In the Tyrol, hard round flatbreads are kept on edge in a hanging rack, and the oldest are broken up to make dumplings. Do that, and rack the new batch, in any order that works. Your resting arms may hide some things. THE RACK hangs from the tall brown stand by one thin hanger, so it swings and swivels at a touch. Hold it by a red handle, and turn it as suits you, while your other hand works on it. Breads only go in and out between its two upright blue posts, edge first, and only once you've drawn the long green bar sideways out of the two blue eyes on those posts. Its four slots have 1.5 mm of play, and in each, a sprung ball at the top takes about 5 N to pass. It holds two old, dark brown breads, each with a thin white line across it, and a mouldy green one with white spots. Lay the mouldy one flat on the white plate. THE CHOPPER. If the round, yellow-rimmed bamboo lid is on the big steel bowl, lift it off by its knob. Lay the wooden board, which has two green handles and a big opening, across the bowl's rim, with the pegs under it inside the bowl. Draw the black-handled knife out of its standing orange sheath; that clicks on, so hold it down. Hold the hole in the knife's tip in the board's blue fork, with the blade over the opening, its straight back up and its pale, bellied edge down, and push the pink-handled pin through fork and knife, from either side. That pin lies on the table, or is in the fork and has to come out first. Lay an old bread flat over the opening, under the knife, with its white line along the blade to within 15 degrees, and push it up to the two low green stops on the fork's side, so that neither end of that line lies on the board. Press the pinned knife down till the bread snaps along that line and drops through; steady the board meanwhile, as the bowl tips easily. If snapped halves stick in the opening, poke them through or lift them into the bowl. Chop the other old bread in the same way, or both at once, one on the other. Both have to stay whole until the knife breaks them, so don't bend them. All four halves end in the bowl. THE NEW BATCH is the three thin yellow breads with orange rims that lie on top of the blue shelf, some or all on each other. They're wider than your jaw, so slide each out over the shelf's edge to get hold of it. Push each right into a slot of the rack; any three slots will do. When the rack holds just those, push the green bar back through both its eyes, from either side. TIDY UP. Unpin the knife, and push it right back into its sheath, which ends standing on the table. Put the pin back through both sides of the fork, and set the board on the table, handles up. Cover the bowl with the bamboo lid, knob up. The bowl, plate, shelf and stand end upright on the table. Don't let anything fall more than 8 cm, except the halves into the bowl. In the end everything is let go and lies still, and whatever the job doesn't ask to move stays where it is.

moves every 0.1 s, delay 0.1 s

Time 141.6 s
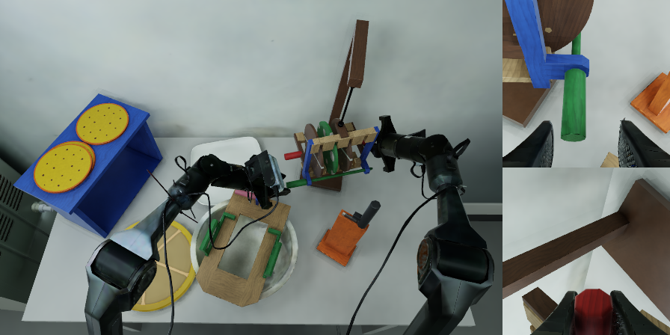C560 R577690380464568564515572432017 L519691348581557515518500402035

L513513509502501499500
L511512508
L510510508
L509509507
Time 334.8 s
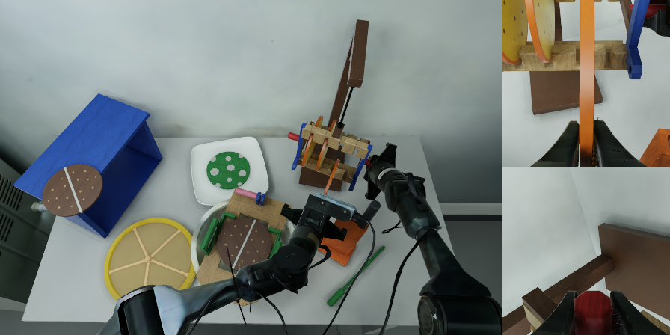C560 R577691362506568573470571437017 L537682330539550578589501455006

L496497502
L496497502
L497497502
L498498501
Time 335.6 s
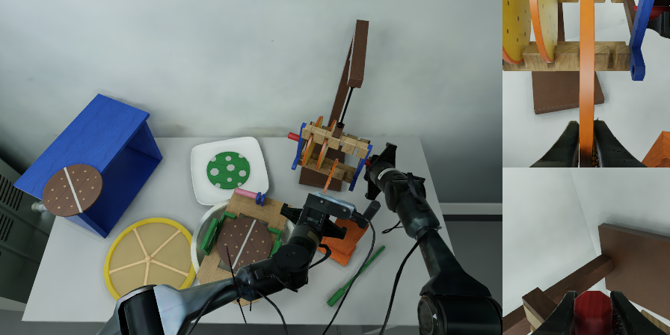C560 R577691362506568573470571437017 L537682330538550578590501456006

hold
L501499502500500499506
L502498505
L502498506
L503500507
L503504508
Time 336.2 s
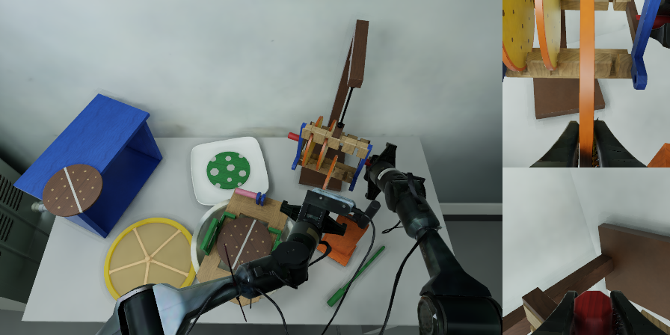C560 R577691362506568573470571437017 L537680332538549578590499457006

L504505507
L504505507
L506504507
L506504506
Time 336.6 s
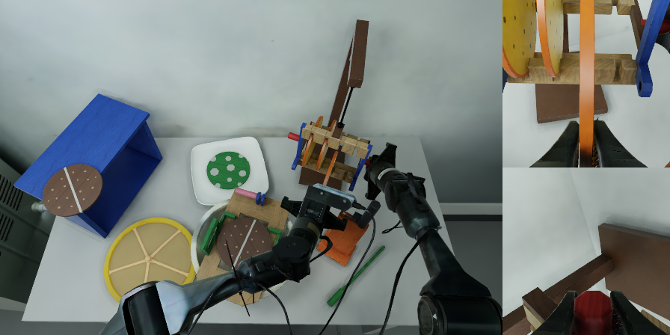C560 R577691362506568573470571437017 L538680335537550579591500457006

L506504506
L506504507
L506502508
L505501509
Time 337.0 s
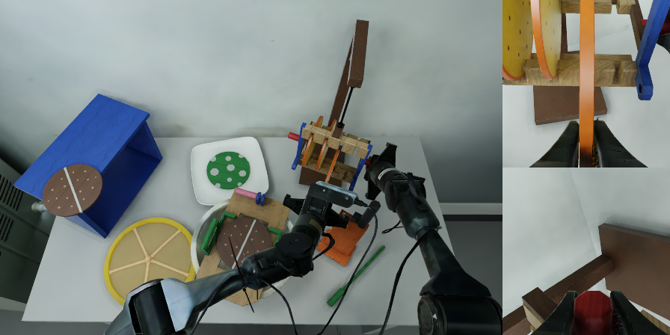C560 R577691362506568573470571437017 L539681336537550578590500457006

L505500510
L505501508
L505503508
L505504508
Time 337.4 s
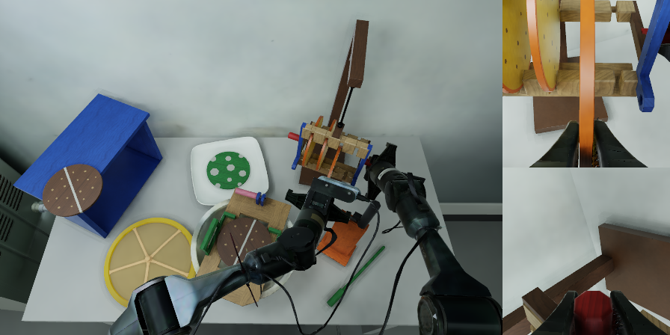C560 R577691362506568573470571437017 L540680339537550578590500457006

L505504508
L504504509
L504504509
L504504508
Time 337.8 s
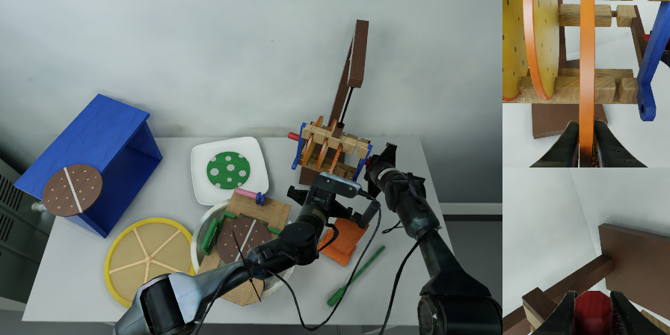C560 R577691362506568573470571437017 L541680341537550578590500457006

L504504508
L504503509
L503503508
L503503508
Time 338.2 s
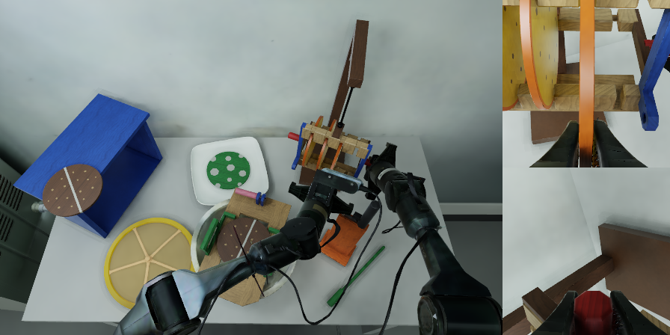C560 R577691362506568573470571437017 L542680344537550578590500457006

L503502509500501500500
L503502509
L504501509
L504500510
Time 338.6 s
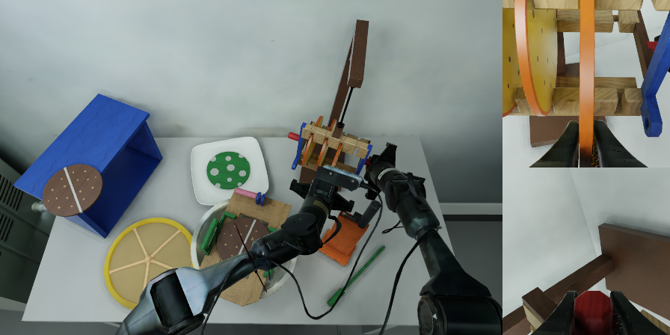C560 R577691362506568573470571437017 L543681346537551578590500456006

L504500509
L504498509
L504498510
L504498509
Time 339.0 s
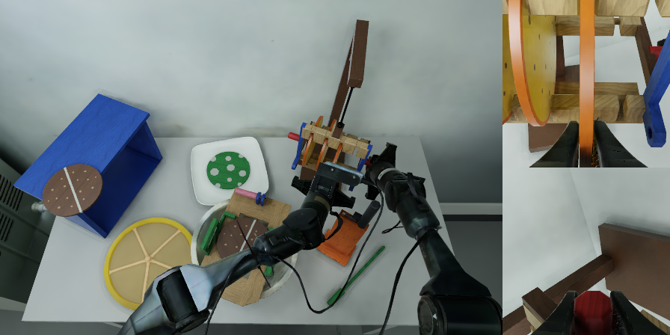C560 R577691362506568573470571437017 L545682348537551577590500457006

L504498510
L504498510
L504498510
L504498510
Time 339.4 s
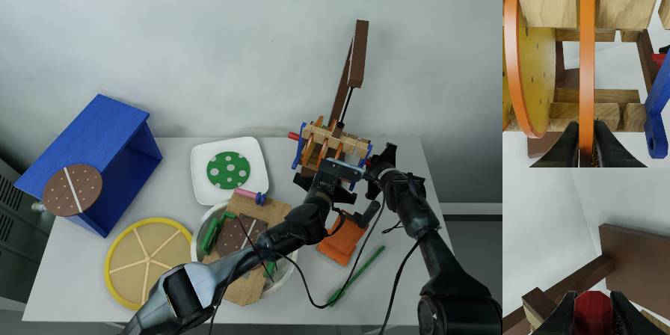C560 R577691362506568573470571437017 L546681350537551577590500457006

L504499510
L504499510
L503499510501504499500
L501499510501506499500
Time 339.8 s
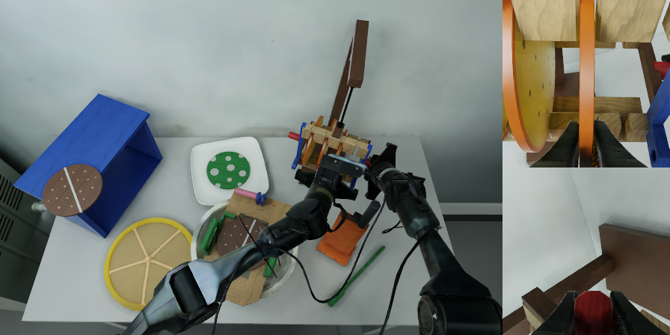C560 R577691362506568573470571437017 L547681352538551577590500456006

L501499509501506499500
L502499510501504499500
L503499510501502499500
L503499511
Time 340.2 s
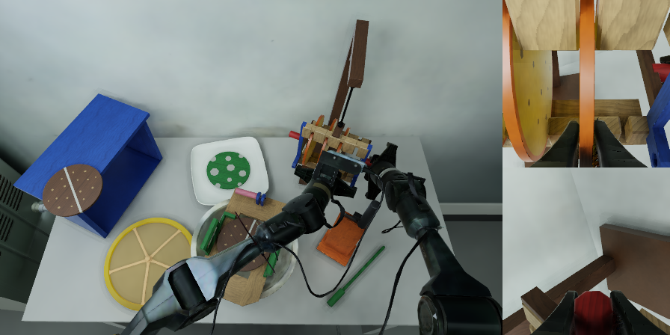C560 R577691362507567574469571437017 L547681354541552575588500452006

L504499512
L504499513
L504499512
L502499509
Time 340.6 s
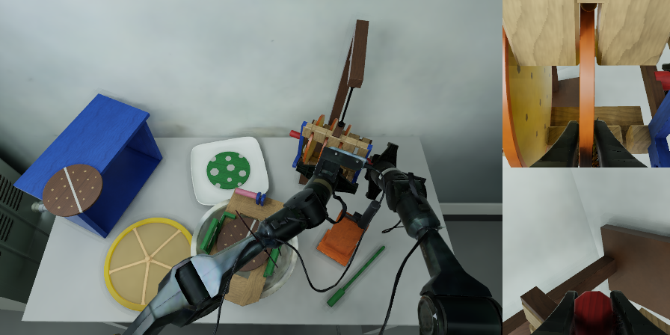C560 R577691362507567574469571437017 L549681357541552575588499452006

L501500506
L500500505
L500500505
L500500505
L500500505
L500500504
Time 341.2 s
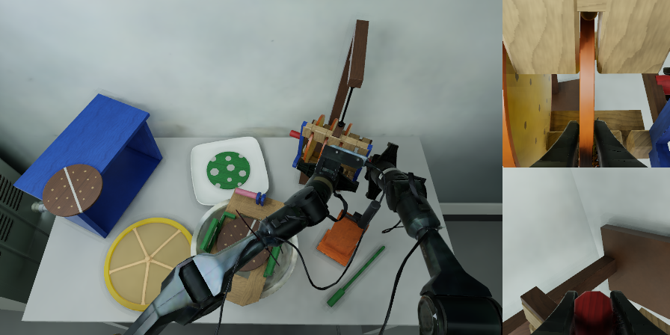C560 R577691362507567574469571437017 L549681357542551575588499452006

L500500504
L500499503
L500499503
L499500503
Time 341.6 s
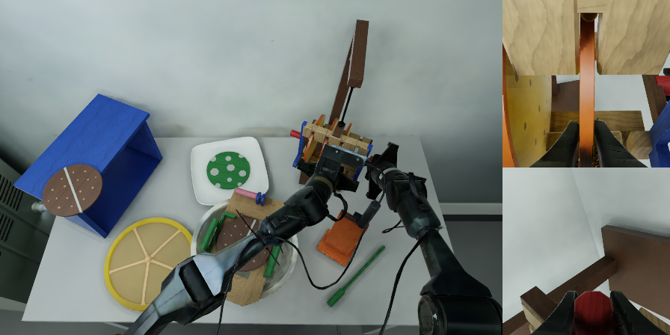C560 R578691362507567574469572438017 L549681357542551575588499452006

L499500503
L500499501
L500499500
L500499500500500500520
L500499500500500500520
L501500498500501500512
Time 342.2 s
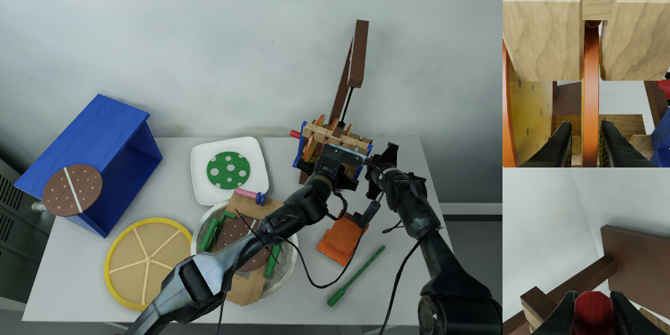C560 R577691362507568573469571437017 L548680359542550576588498452024

L504503494
L504504493
L502503493
L500502489
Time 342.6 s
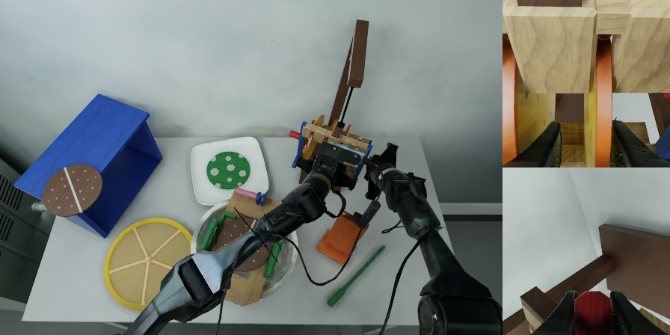C560 R577691362506568573468571437017 L549681359542550576588499452026

L497502485
L493499476
L491495468500500499500
L489494462
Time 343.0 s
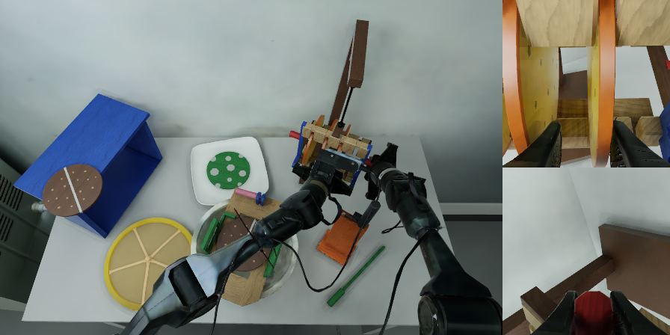C560 R577691362506568573468571437017 L545684353540553575588501452026

L487494460500501498500
L485499460496502499500
L483504461492504500500
L482508461490505502500
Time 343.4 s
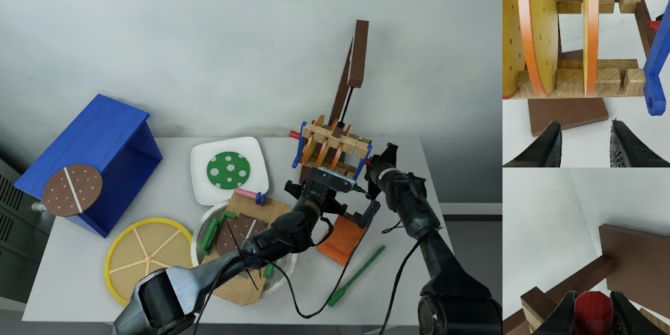C560 R577691362506568573469571437017 L539684341541556572587500451026

L488514459489506503508
L494518458489506506508
L499522457488507507500
L499516469492505505500
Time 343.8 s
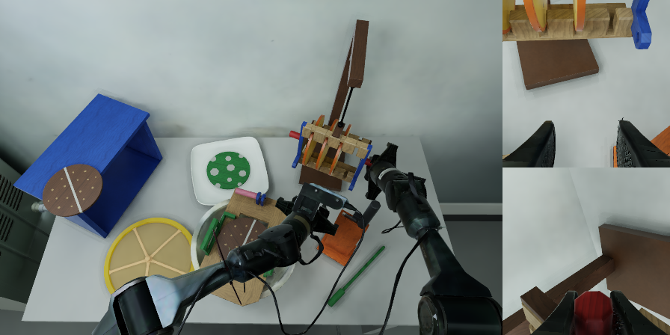C560 R577691362506568573469571437017 L535689329542566562584498446033

L501517469492504506500
L503519467492504507500
L505523461490506508500
L504519471492505507500
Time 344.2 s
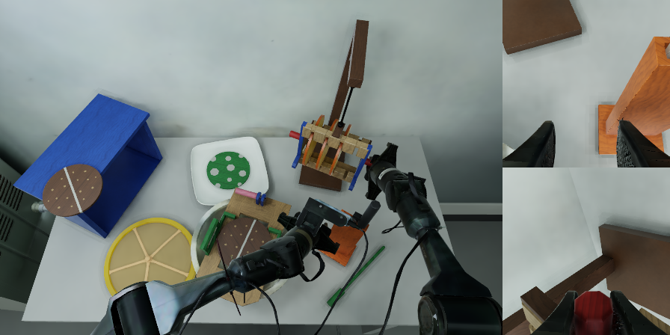C560 R577691362506568573469571437017 L536694319541573554581499441033

R501499502 L505522471492505507500
R502499503500498500490 L507526469492505508500
R503499504 L510531463491506510500
R501499504 L508524472493504508500
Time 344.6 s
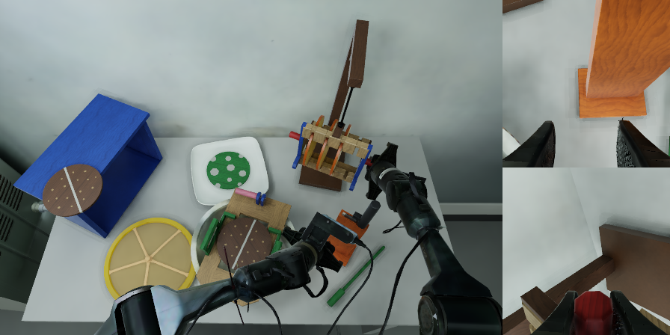C560 R577691362506568573471571436017 L537700310538580546577500437033

R502499505500496501490 L509523472493505507500
R502499507500494502490 L510524470493505507500
R502499509499492502490 L512528465492506508500
R501500506499495502490 L509522472494505506500
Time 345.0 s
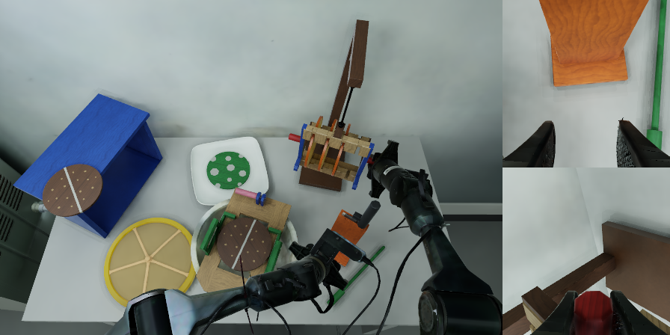C560 R578691364501567574476572435017 L540707301534586538574501432033

R500500507498494503490 L509523473494505506500
R498500509498491503490 L511525472493505506500
R497501511498488503490 L513530467492506508500
R496501508498491504490 L509524474494505507500
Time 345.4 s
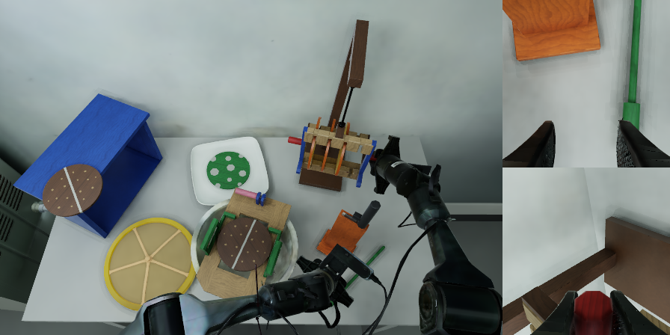C560 R579690367494567574484572433017 L543714293531590531570501428033

R494501509498490505490 L508524477495504506500
R494501509498490505490 L508524481496504505500
R494501510498489504490 L509524482496504504500
R494501508497490504490 L507523482496503504500
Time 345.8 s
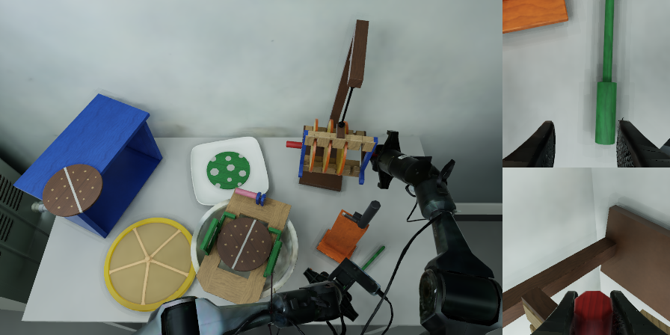C560 R579690371485568572492572431017 L545721287528593526566501425033

R495501504497494505490 L505515487497502503500
R493501506497492505490 L503508491498501502500
R492502508497490505490 L501503494
R492501509498489505490 L500502495
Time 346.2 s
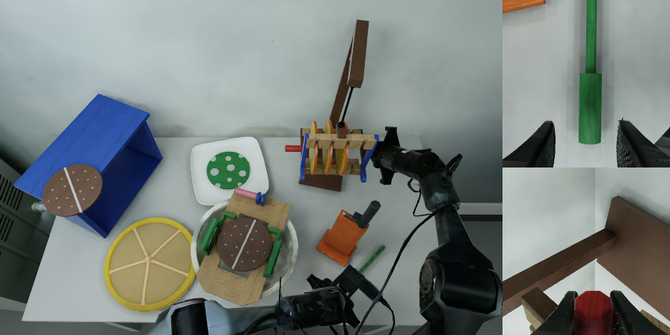C560 R578691374476569569501571430017 L546725285527593524565501424033

R493501507498491505490 L500503495
R493501506497491505490 L500503495
R493501506497491505490 L500503496
R493501506497491505490 L500502497
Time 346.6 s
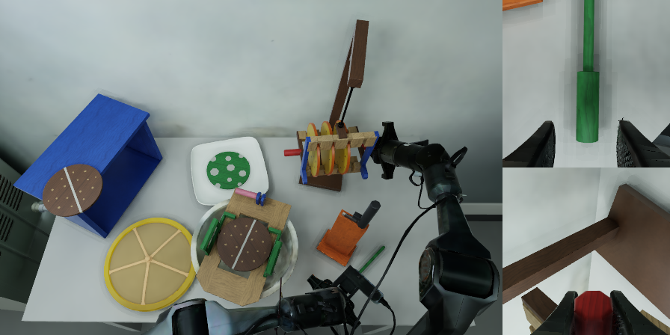C560 R578691376469569566508571430017 L547725284526594523565501424033

R493501505497492505490
R494501503497496505490
R495501500498499505490
R496501499498500505490
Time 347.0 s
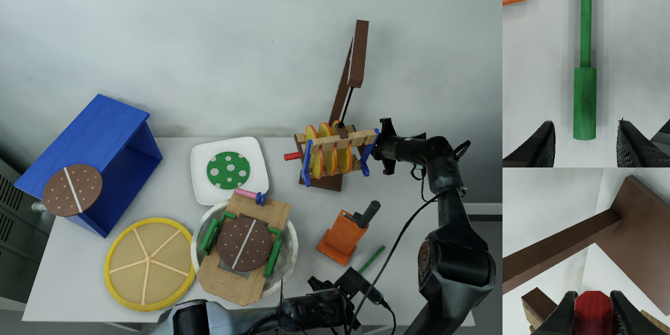C560 R577691378465569563513570430017 L546725284525594523565501424033

R497501499498501505490
R497501499498501505490
R497501499497501504490
R497500499498501504490
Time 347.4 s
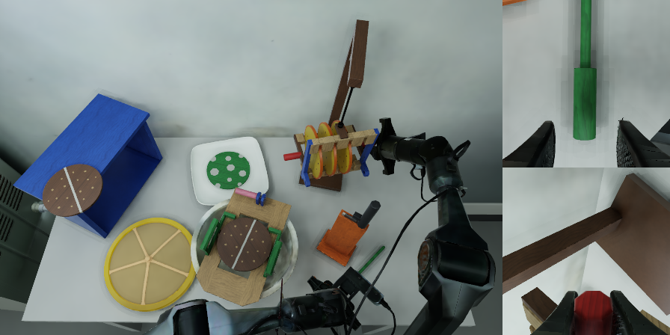C560 R576691378463569562513570430017 L547725284525594523565501424033

R499500499498501504490
R500499500499502503490
hold
R502498501
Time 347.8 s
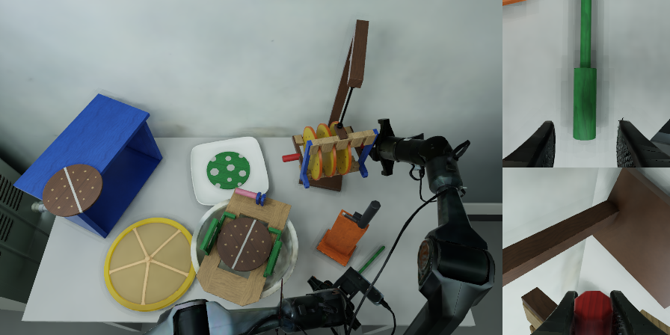C560 R575692378462569561512570429017 L547725284525594523565501424033

R502499501
R502498501
R502499501
R501499501
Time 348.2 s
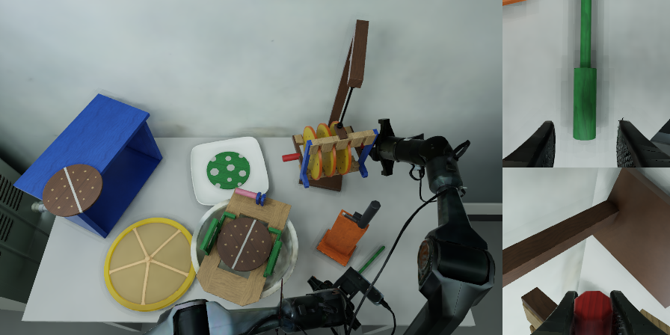C560 R575691378462569561512570429017 L547725284525594523565501424033

hold
hold
hold
hold
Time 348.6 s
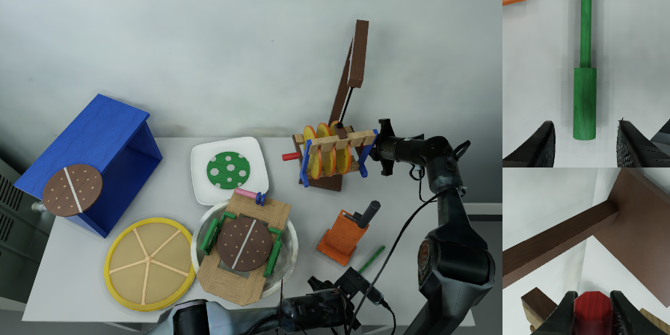C560 R575691378462569562510569429017 L547725284525594523565501424033

hold
hold
hold
hold
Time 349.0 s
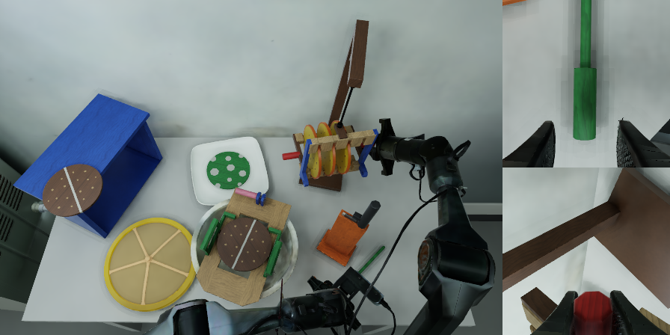C560 R576691378462569562510570429017 L547725284525594523565501424033

hold
L502508502
L504515503
L504514503
L505514505
L506512506500501499500
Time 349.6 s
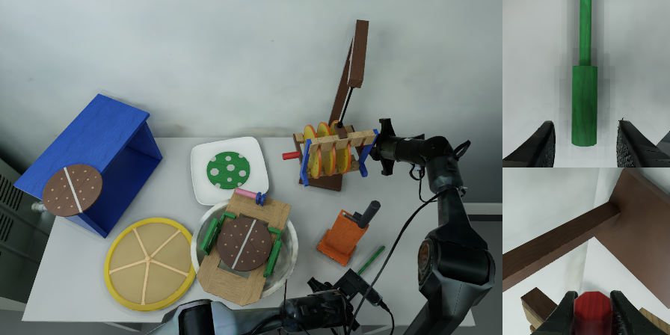C560 R576691378462569562510570429017 L547730284524595522565502424033

L506511506
L505509507
L505508506
L505506507
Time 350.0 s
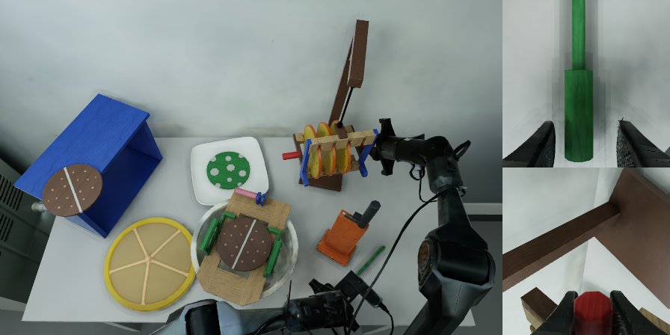C560 R576691378462569562510570429017 L548734284523595522563502423033

L505506507
L504506507
L504506507
L503503506
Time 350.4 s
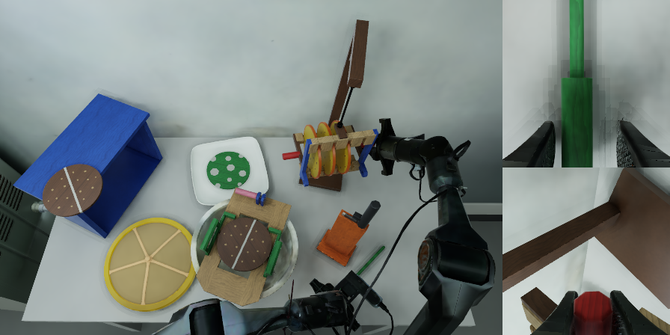C560 R576691378462569562510570429017 L549736284524595522563502423033

L503501506
L502500505
L502500505
L501500505
L501500505
L501500504
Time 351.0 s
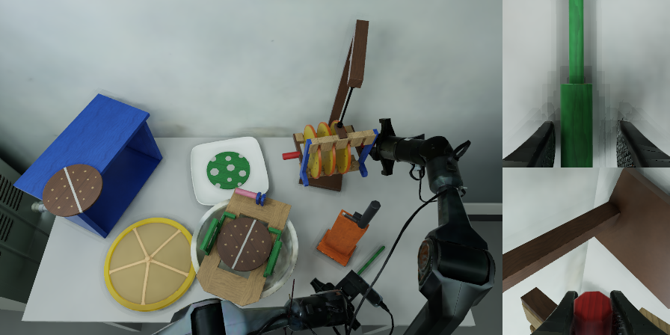C560 R576691378462569562510570429017 L549736285525594522564501423033

L501500503
L500500501
hold
hold
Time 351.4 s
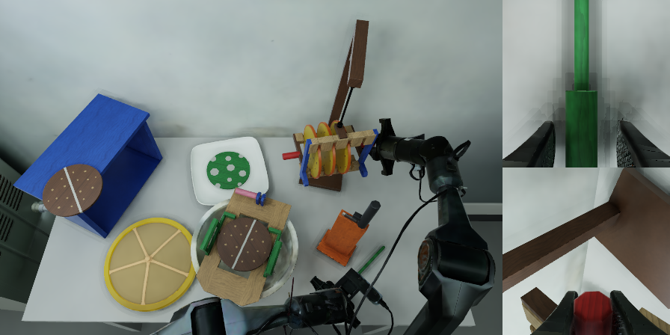C560 R576691378462569562510570429017 L550736286525594522564501423033

hold
L500501500500499500466
L500500500500499500466
L500500500500500500481
L499501500500500500484
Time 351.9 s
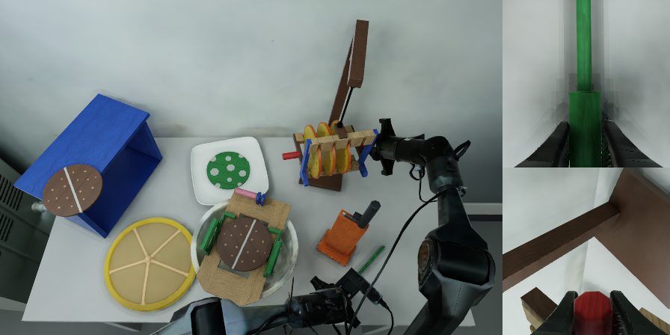C560 R576691378462569562510570429017 L550736286525594522564501423016

L500501500500500500484
L500501500500500500484
L499488500
L499475500
L492460501502504500490
L485447503505507499490
L474441506509513498490
